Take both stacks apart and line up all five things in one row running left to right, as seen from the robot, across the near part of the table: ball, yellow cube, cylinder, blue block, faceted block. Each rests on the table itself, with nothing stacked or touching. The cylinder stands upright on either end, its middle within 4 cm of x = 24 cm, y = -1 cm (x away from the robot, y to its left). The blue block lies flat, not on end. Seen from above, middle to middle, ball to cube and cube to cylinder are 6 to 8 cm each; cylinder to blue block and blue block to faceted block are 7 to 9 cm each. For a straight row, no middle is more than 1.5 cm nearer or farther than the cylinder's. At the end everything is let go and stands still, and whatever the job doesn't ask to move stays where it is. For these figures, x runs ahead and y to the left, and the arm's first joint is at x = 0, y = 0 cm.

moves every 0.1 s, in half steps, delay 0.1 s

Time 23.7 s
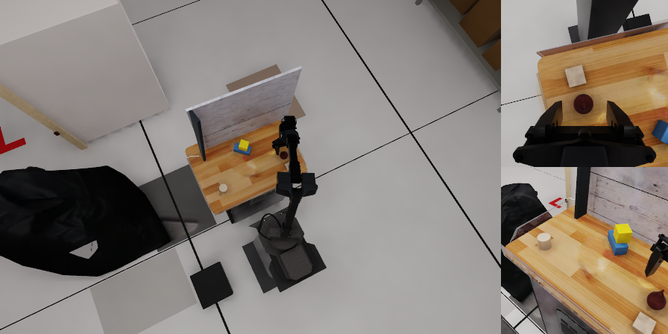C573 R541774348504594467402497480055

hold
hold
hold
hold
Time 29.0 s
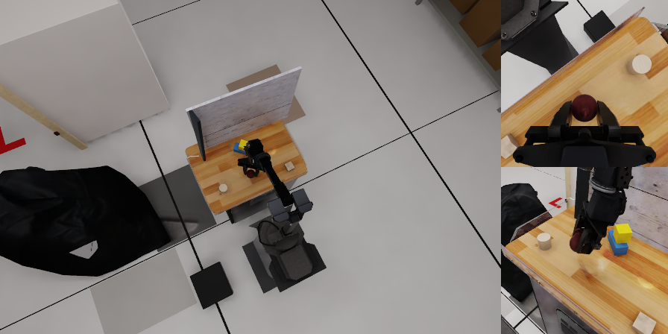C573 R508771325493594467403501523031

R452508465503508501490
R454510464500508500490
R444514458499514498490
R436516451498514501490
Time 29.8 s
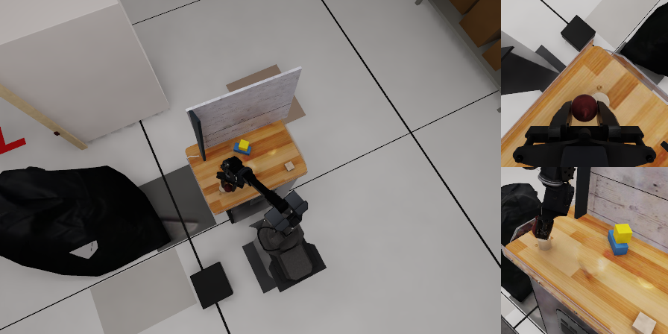C573 R488774313486595472409498541031

R467526467497508499490
R479528475496510497490
R484532481496514497490
R488534484498512496490
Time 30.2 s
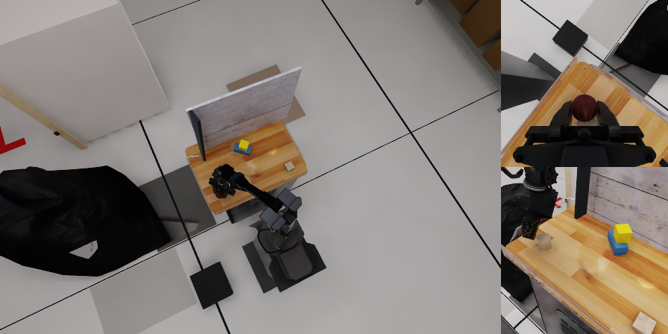C573 R481778308483595473412498547031

R491530486499510498490
R493524486497508499490
R497518488496508497490
R500518491
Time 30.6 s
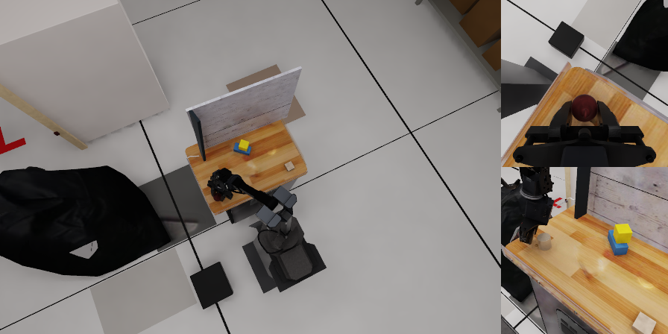C573 R479782307482595474415498552031

R501522493
R502524495
R502522495499504498490
R502514495
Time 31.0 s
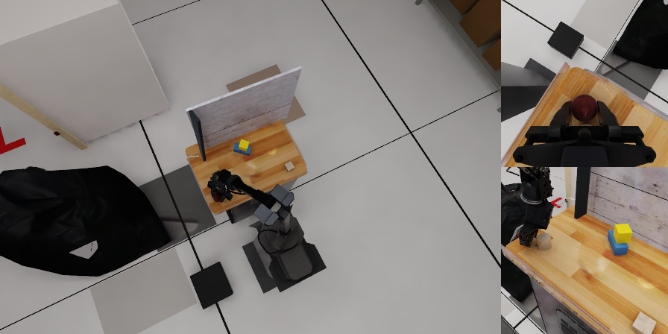C573 R479785306481595474416498554031

R501510493
R501508493
R502508495
R502506495
R502506495
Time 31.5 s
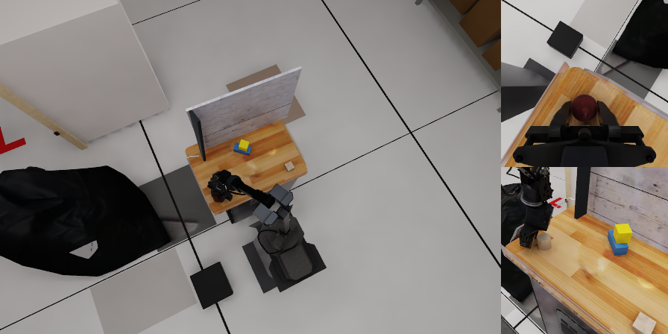C573 R479785306481595474416498554031

R502506495
hold
hold
hold
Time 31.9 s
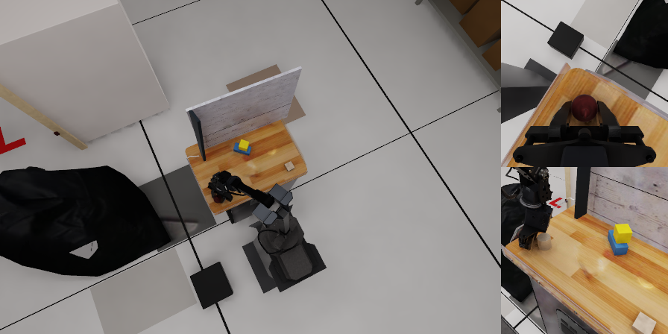C573 R479786306482595474416499554031

hold
R500500500500500500516
R500500500500500500516
R500500500500500500514
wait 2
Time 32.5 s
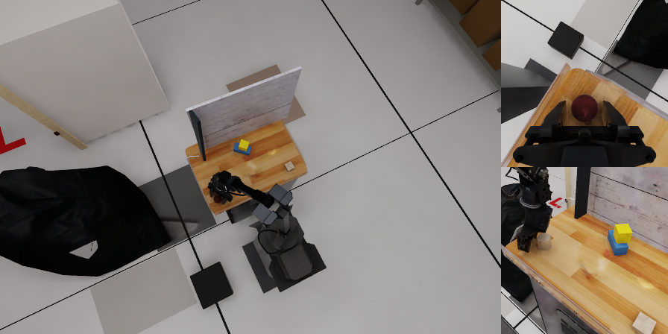C573 R479786306482595474416499554045

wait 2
R500486500
R500470500
R503458507510498493500
R506448517519498489500
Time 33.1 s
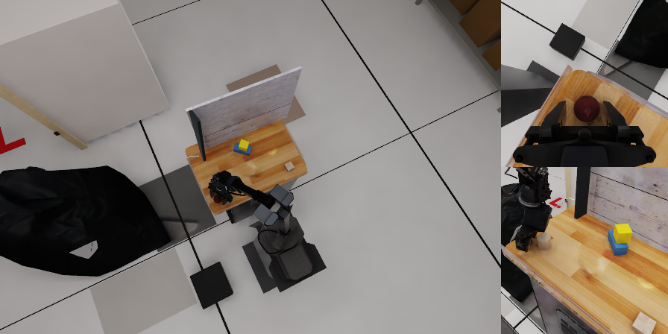C573 R480784305483595473418501557046

R508458530523496489507
R509472533523496491507
R510482531518496491500
R507484523513498494500
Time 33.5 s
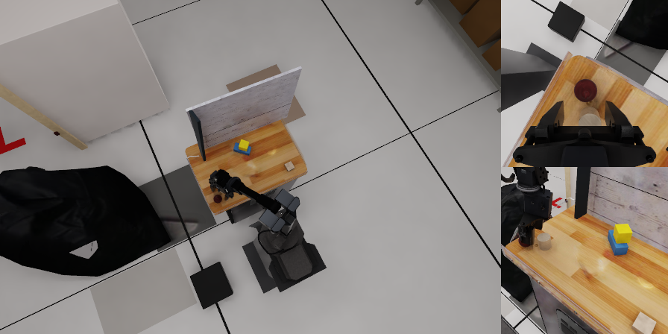C573 R482779310491599486417501556052

R505488520514498493500
R508492521515498490500
R505492520515498490500
R503492516513498494500
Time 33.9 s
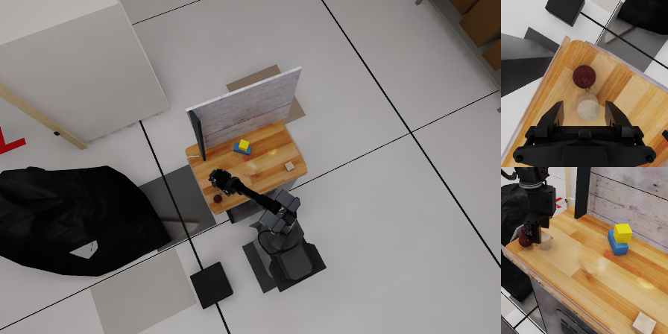C573 R484778313497600495417501556052

R500500509507498497500
R498506505
R499506503
R500504504
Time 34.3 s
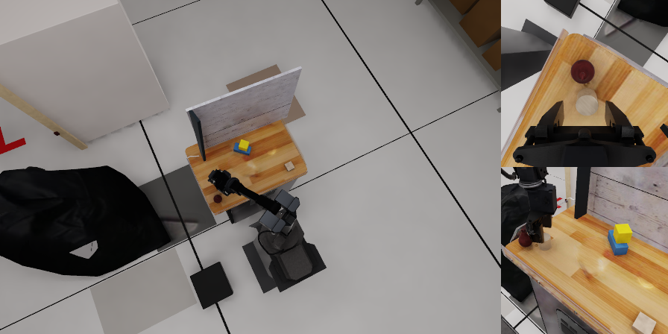C573 R484778314499600498417500556052

R500500504
R500498504
R500498504
R500498504
R500498504
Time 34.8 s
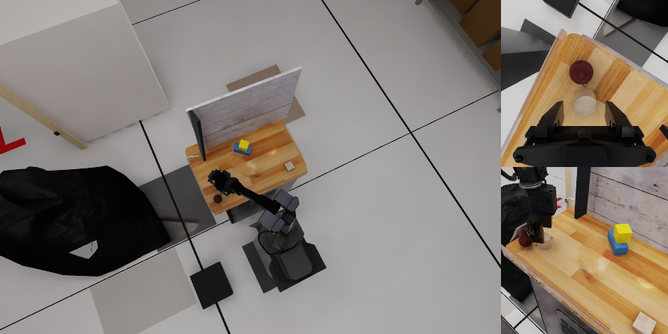C573 R484779314499600499417500556052

R500498504
hold
hold
R498512501
R498524501
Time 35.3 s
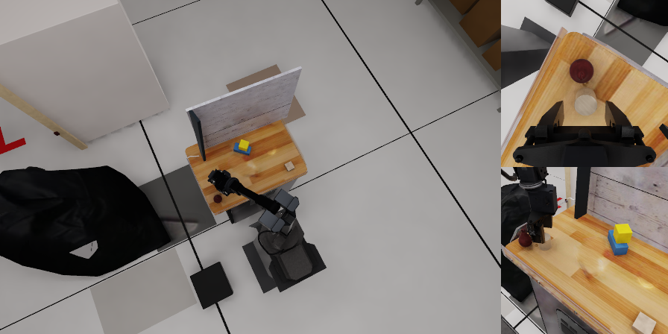C573 R484779315499600500417499556052

R502534499
R505536496
R505530496
R503522496
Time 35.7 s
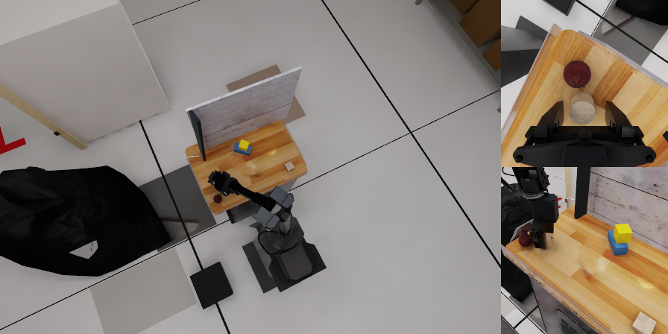C573 R483784315498600500417498556052

R503512496499500498460
R503506496499500498460
R501502497498500501461
R502502499498500501471
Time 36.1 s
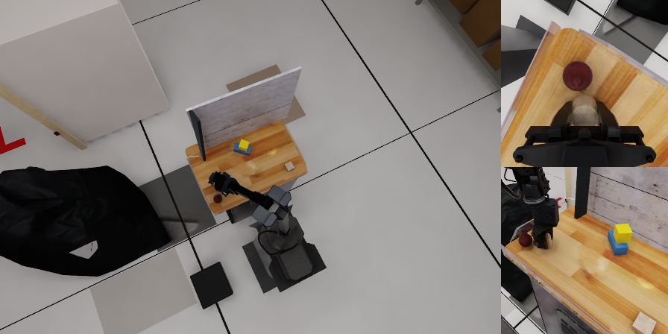C573 R483786315498600500417499556030

R504502498499500498471
R504502498499500498471
R501490497
R501478497
R502466499
R498456501
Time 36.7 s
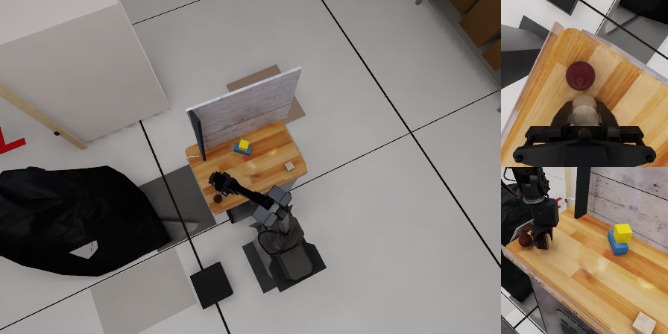C573 R484785315500600499417501556030

R496466502
R495482504
R496492502
R496492502
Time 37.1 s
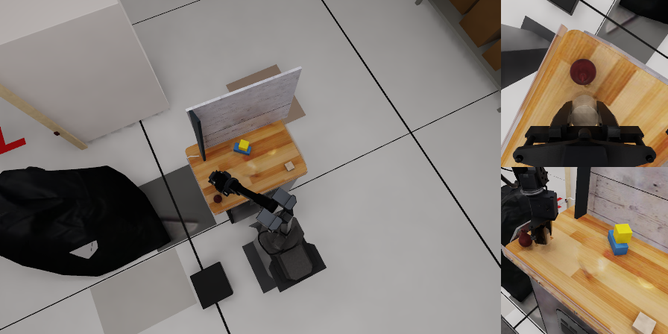C573 R485781315500600499417501556030

R496492502
R496492502
R498494501
hold
hold
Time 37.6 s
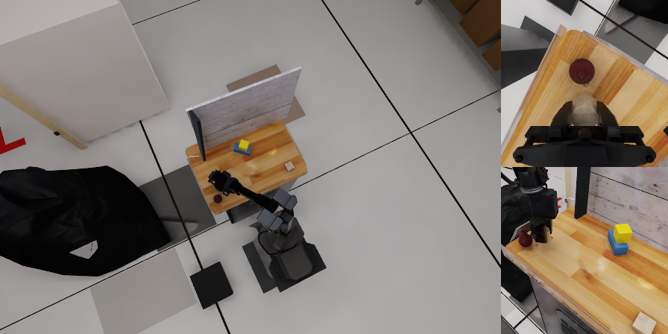C573 R484781315500600500417500556030

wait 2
R518500505501486502490
R537500507500470500490
R559502512500470500490
R573506518500476500490
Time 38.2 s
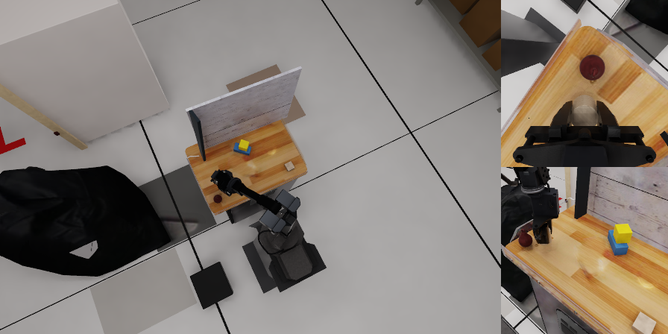C573 R488780315500600499409500542030

R571506519500484500490
R569508518501484502490
R562508514501482502490
R557510513500488500490
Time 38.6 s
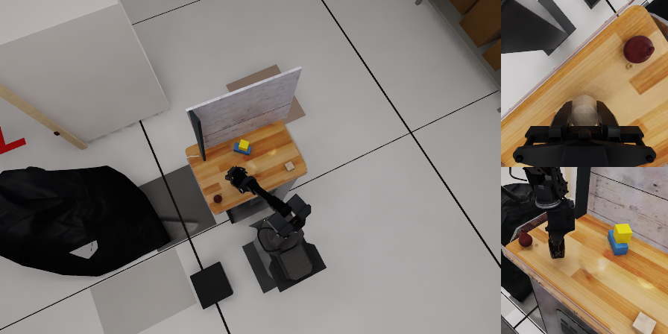C573 R500781318500600499403500525030

R540508510500492500490
R532512507500490500490
R528514507501486502490
R525516506500486500490
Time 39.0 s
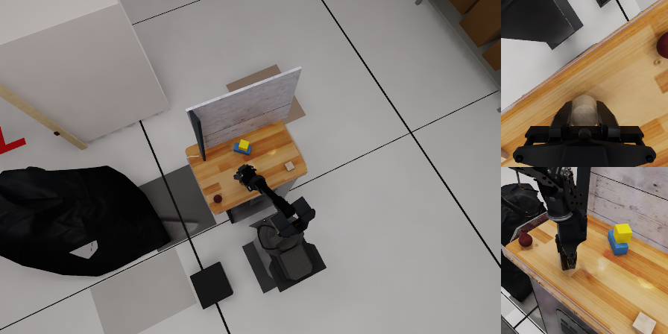C573 R507782320500600499401500515030

R521514503500490500490
R518512500500492500490
R513516498
R506518499
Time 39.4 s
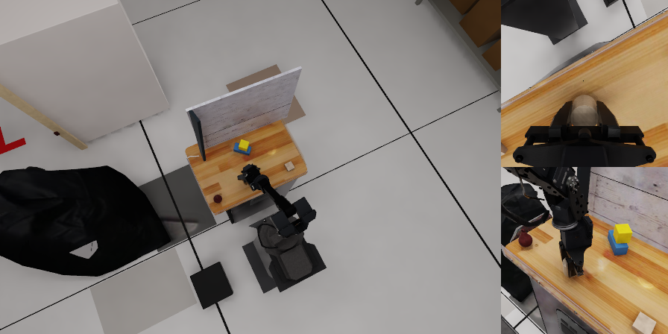C573 R510783321499600500400499507030

R505520497
R506520495
R505514497
R505508497
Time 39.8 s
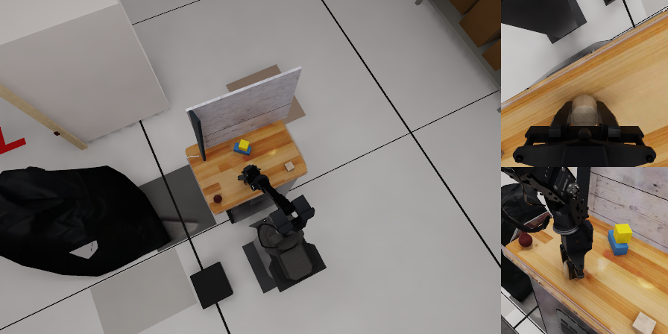C573 R510785321499600501400499507030

R505506497
R505506497
R504506498
R504506498
R503504496
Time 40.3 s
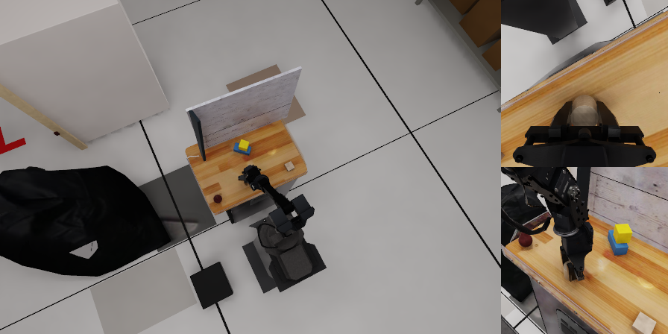C573 R510786321499600500400499508030

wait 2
R502502499500498500527
R500500500500498500527
R502500499499500498523
R498498501500500500505
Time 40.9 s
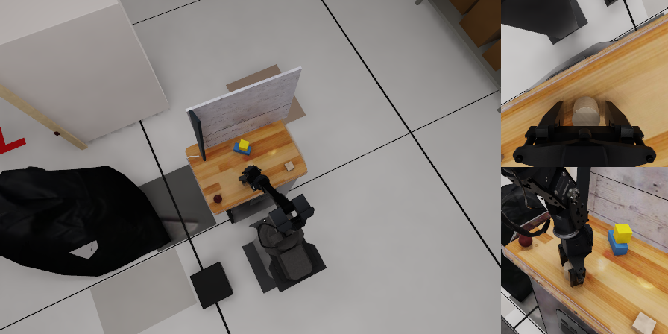C573 R511786321499600500400499507053

hold
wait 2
R499482503
R499466503500502500500
R495446522500508500500
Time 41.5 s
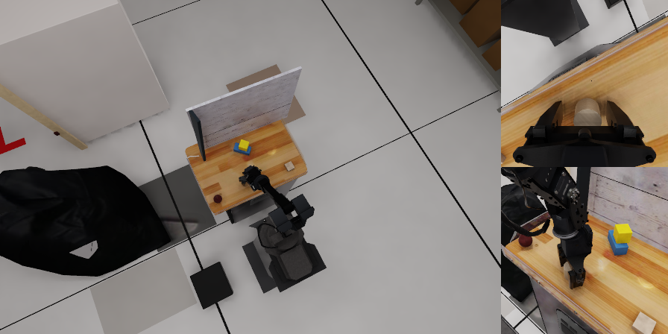C573 R511786320500600498400500507055

R488430544504512503500
R486442562505512502500
R486458567503510501500
R486470564501510502500
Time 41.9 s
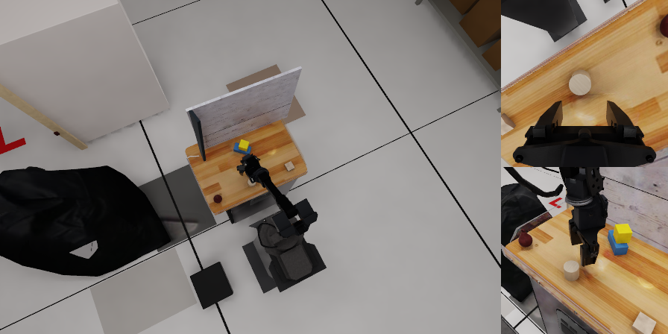C573 R509774329500600500401500511055

R487484566500512500500
R485490571498512501500
R486494564498512501500
R491496555498512501500
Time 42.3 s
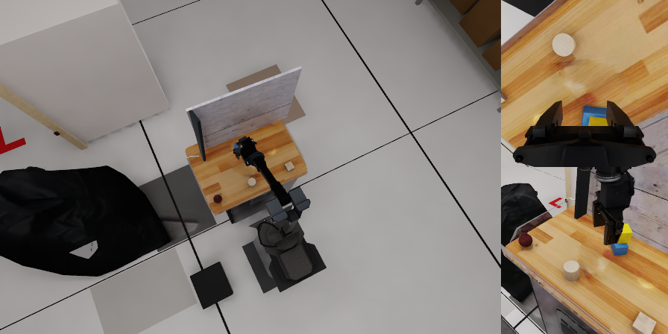C573 R506770342500600501401500517055

R491498546498512501500
R492500539498510501500
R495502527498508501500
R495502522500508500500
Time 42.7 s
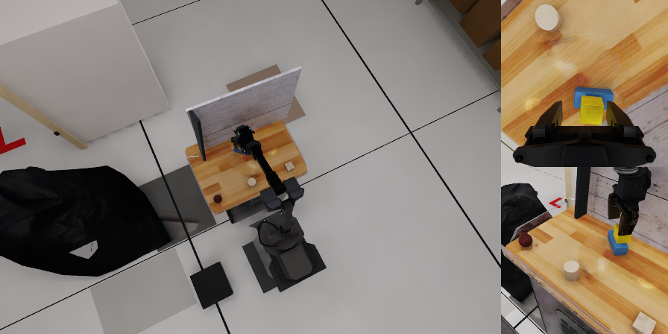C573 R504770351500600501402500522055

R496500520500510500500
R495500518498508501500
R497500517498506501500
R499500512500506500500
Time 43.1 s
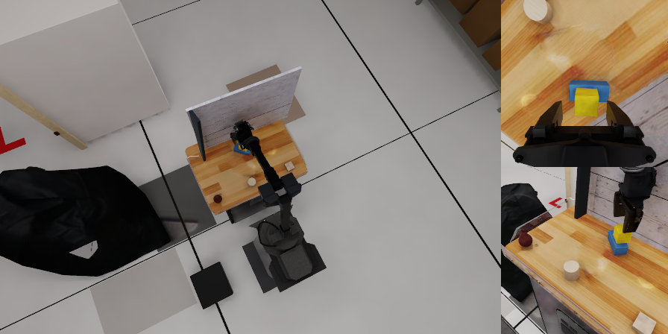C573 R503770355500600501403500526055

R500504504
R501510502
R501514502
R501508502
